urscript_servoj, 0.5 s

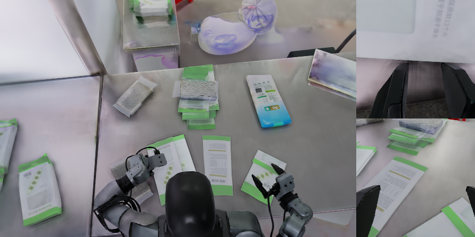R joints 19 -21 -63 -36 34 38 70, 176 -276 163, 87 40 -29, 40 -92 -5, 82. L joints -51 61 -47 -24 1 72 -66, 245 157 13, 6 -16 -99, -96 -27 -1, 29. Camera -17 29 1001, 46 0 -89, -5 -100 -2
servoj([0.3373, -0.3588, -1.1035, -0.6294, 0.5894, 0.6554, 1.2240]) # right
rq_move(0) # right
servoj([-0.8948, 1.0581, -0.8183, -0.4223, 0.0133, 1.2535, -1.1473]) # left
rq_move(163) # left

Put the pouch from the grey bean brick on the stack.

servoj([-0.8883, 1.0076, -0.7949, -0.4231, -0.0024, 1.2519, -1.1427]) # left
rq_move(161) # left
